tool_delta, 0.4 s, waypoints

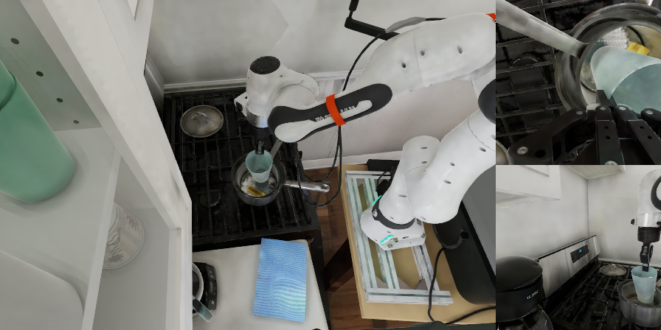R 38 746 552, 0 100 2, -6 2 -100, 3. Camera 966, 0 83 55, 100 0 0

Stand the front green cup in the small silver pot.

R502496534500497498498
